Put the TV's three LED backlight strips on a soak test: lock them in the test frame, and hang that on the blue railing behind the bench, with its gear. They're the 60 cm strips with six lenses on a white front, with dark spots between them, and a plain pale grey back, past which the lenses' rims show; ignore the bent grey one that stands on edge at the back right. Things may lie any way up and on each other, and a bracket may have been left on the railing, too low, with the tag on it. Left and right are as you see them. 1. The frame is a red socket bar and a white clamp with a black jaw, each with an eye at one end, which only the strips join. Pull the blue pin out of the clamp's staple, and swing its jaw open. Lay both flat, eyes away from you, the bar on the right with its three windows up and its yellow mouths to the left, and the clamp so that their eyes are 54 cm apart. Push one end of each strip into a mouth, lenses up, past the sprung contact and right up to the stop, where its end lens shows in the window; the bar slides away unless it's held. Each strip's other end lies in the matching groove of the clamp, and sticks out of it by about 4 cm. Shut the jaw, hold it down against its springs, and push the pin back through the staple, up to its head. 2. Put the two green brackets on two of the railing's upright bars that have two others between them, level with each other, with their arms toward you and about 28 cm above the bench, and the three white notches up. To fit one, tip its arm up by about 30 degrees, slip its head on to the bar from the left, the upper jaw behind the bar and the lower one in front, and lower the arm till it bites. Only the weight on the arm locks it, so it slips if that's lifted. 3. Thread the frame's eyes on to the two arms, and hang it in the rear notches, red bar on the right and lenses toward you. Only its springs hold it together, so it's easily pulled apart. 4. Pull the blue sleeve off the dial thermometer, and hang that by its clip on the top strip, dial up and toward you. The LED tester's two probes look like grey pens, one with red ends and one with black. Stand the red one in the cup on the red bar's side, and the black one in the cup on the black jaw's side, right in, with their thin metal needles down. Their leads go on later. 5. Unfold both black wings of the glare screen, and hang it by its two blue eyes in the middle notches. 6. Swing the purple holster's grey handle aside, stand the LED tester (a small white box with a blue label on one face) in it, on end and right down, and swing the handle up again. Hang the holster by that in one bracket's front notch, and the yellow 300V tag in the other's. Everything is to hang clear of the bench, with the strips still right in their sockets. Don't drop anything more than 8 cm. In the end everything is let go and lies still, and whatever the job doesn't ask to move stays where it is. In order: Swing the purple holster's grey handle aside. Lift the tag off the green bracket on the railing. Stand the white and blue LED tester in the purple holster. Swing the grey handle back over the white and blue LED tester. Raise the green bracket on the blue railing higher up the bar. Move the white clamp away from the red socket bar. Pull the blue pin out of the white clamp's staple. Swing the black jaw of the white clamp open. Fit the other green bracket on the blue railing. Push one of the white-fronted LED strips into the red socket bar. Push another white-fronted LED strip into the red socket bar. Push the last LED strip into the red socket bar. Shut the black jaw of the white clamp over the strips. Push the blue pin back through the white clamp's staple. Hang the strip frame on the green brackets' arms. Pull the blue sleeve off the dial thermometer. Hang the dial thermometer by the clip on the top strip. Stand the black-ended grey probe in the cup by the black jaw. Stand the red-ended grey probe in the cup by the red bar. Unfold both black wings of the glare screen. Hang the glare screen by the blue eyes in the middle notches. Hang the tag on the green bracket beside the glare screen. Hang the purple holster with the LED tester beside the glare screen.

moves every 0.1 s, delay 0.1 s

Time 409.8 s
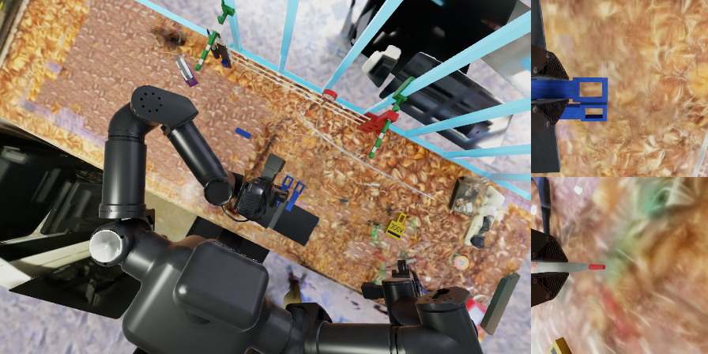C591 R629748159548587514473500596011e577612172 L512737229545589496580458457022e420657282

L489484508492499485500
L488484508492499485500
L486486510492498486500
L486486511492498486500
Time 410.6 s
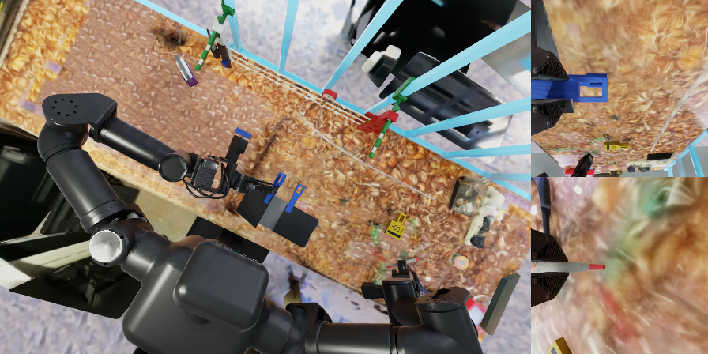C591 R629748159548587514473500596011e577612172 L504725232577559477553420471022e378656273

L487496513494498490500
L490499510497498494500
L494498505498499495500
L494499504497499495500
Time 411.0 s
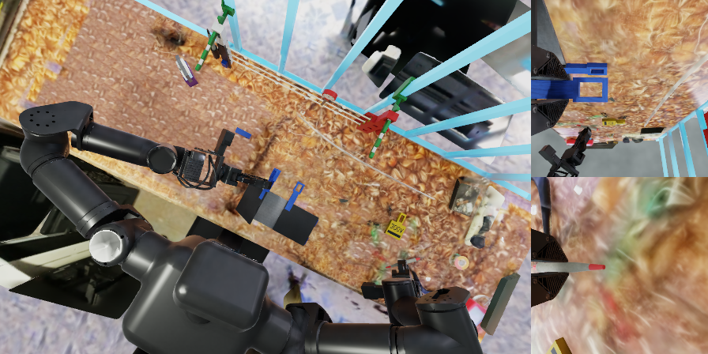C591 R629748159548587514473500596011e577612172 L499722236586545474540411478022e368655265

L495499504497500496500
L495500504498500497500
L497499504499499497500
L497500503499499497500
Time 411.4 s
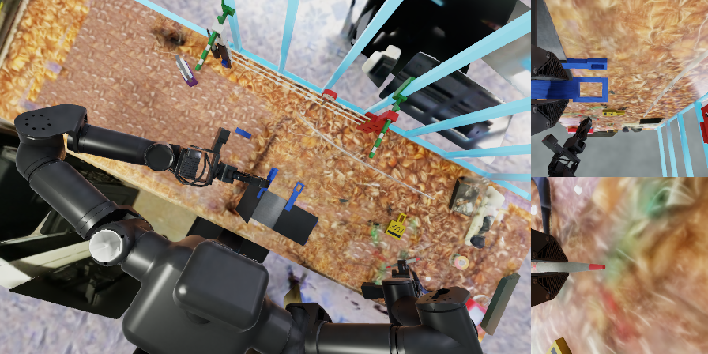C591 R629748159548587514473500596011e577612172 L498722236588540473536408481022e365655263

L497500503499500498500
L497500503499500498500
L497499503499500497500
L497500502
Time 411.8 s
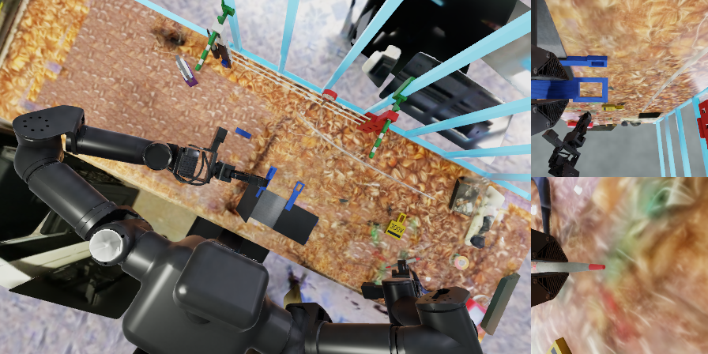C591 R629748159548587514473500596011e577612172 L497721237590535473531407483022e364655262

L497501502499500499500
L498500502498500498500
L498500502
L497500502499500498500
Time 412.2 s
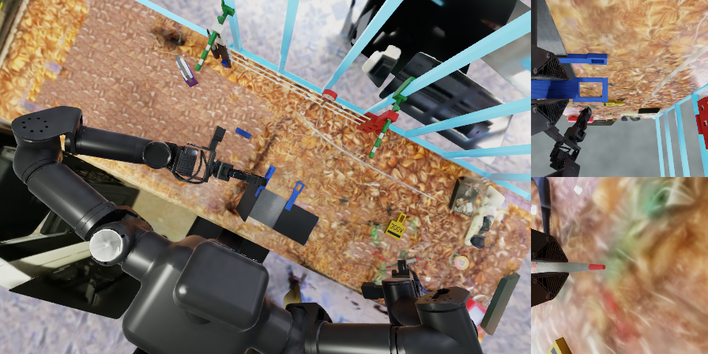C591 R629748159548587514473500596011e577612172 L496721238590533472529406484022e363655261

L497499502
L497501502499500498500
L498500502
L498501502499500498500
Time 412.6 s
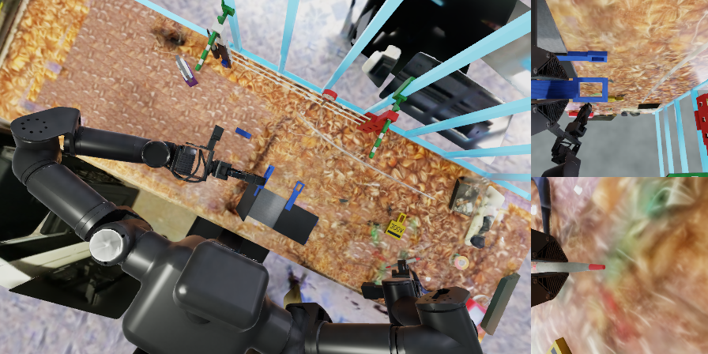C591 R629748159548587514473500596011e577612172 L495720238591530471526405486022e363655261

L498499501
L498501501499500499500
hold
hold
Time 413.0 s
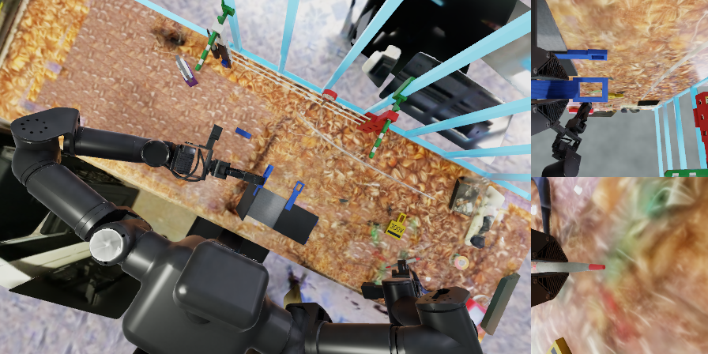C591 R629748159548587514473500596011e577611172 L494720239592527471524404487022e363656260

hold
hold
R497481512503502504491
R494462523505504508491
R499452537508505510491
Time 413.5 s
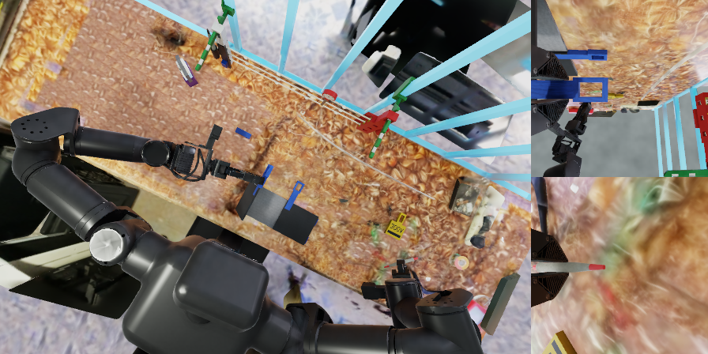C591 R626743162541590515477495597011e573606172 L494720239592527471524404487022e363656260

R500455542510506511491
R500460544510507512491e483472479
R498464544509507513491e490481477
R497466547510507513491
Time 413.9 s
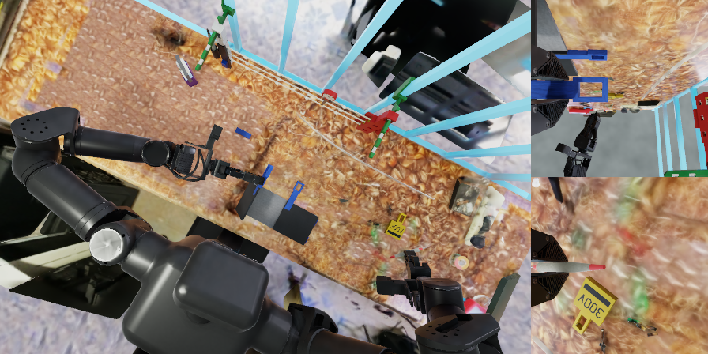C591 R623728178524595522490480597011e566594168 L494720239592527471524404487022e363656260

R496468546509507513491
R498478533506505509491
R501486521504502505491e503501490
R498491514503502504491e504502490
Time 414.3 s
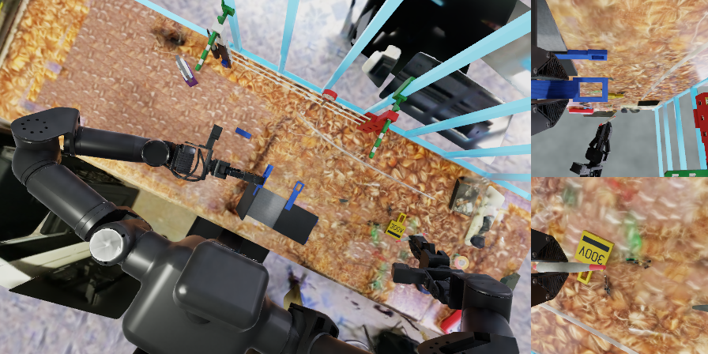C591 R621720191513595528500472596011e565592164 L494720239592527471524404487022e363656261

R499491515504502504491
R498491515503502505491
R499491514502502505491
R499493512502502503491
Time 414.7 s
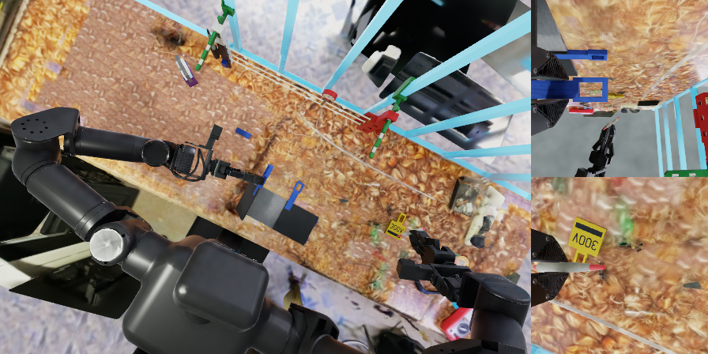C591 R620716197506595532505468595011e567593161 L494720239592527471524404487022e363656261

R499494511502502503491
R497494511502502505491
R498493513502502505491
R498493513502502505491
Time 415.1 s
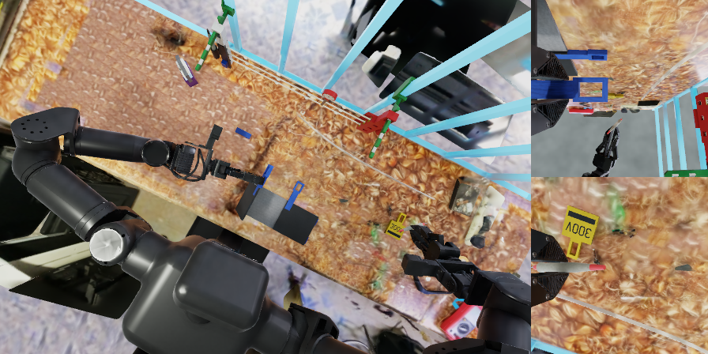C591 R619714201502594534510466594011e568595161 L494720239592527471524404487022e363656261

R498493514502502505491
R498493513502502504491
R498495510501502503491
R498495510501502504491e504504495
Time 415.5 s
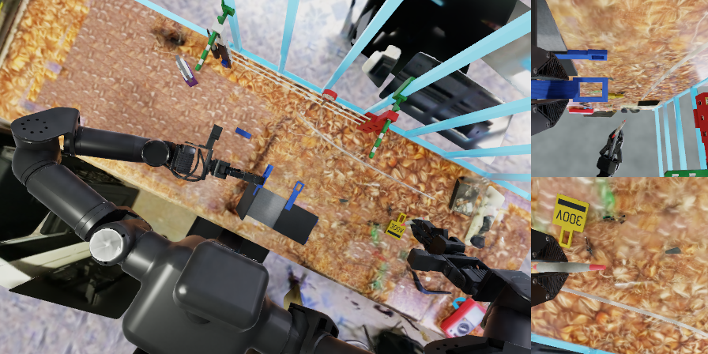C591 R618711206497593536515465592011e570596161 L494720239592527471524404487022e363656261

R497494512501502505491e506506494
R497492515503502505491
R498491515503502505491
R498493513502502505491
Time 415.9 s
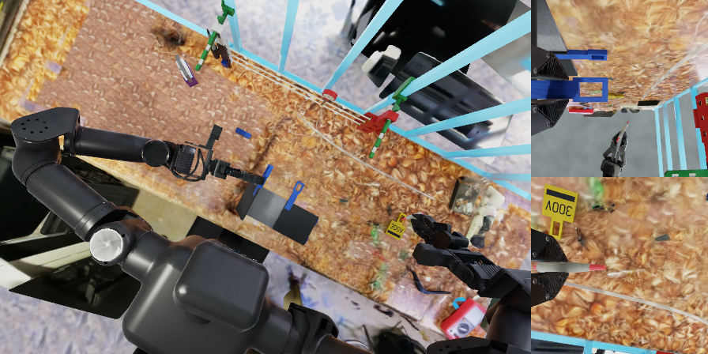C591 R616708211491592539521464591011e572598160 L494720239592527471524404487022e363656261

R498494513501502505491
R497495510501501504491
R498496510501501504491
R497495512501502505491
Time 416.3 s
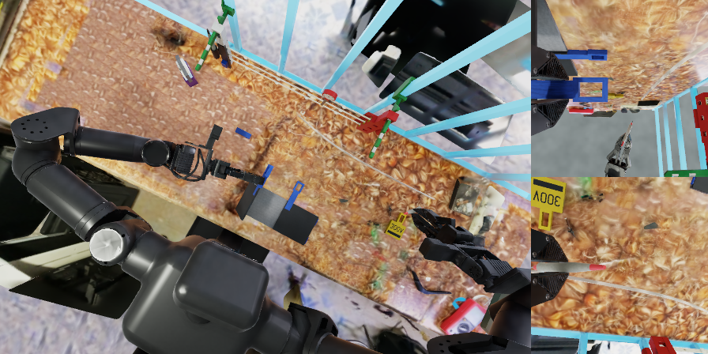C591 R615706216486590540526464590011e573601161 L494720239592527471524404487022e363656261

R497494513501502505491
R497494513501502505491
R497495513502502505491
R496495513502502505491e505505495
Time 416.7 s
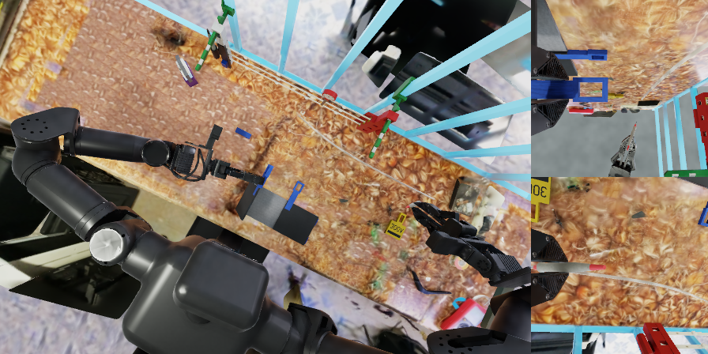C591 R614703221481589542531465588011e574603162 L494720239592527471524404487022e363656261

R497496510501502504491
R498494512501502504491
R498493513501502504491
R497494513501502505491
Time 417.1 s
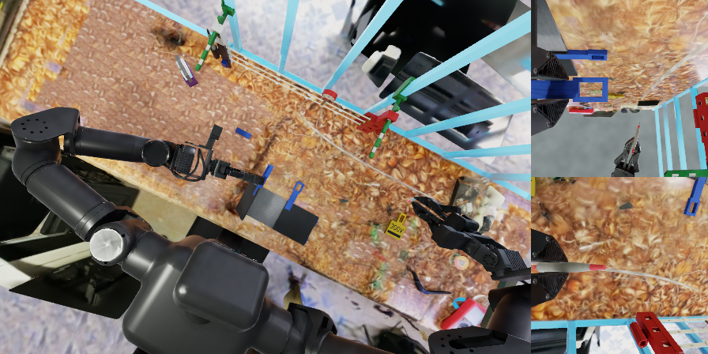C591 R612701225476587544535466587011e576604161 L494720239592527471524404487022e363656261

R497494513501502505491
R498495513502502505491
R498495513501502505491
R498497510501502504491
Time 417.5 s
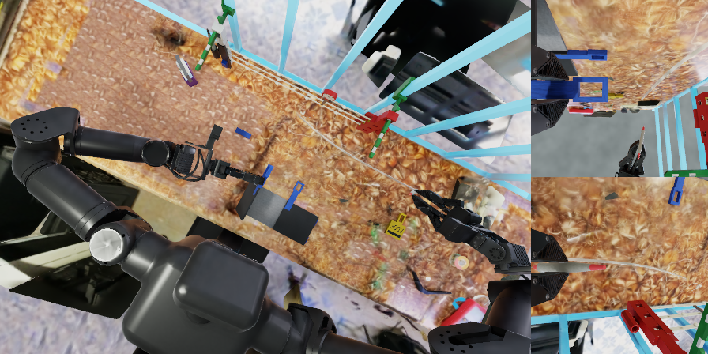C591 R611698231471584546541467585011e577607162 L494720239592527471524404487022e363656261

R497496511501501504491
R497495512501502505491
R497495514501502505491
R497495513500502505491
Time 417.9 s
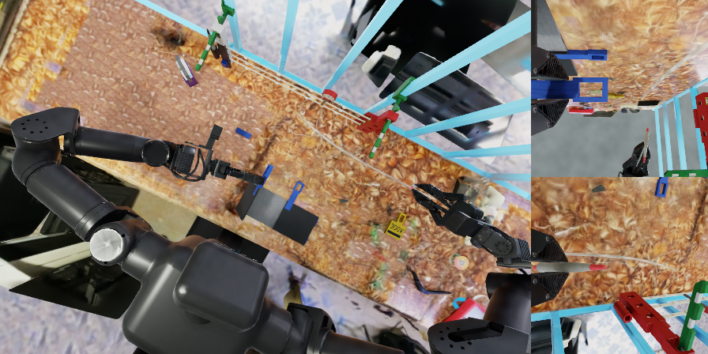C591 R610696236466581548545469584011e578609162 L494720239592527471524404487022e363656261

R497495514501502505491e504507498
R497495514501502505491e505508497
R497495512501502505491
R497495512501501505491
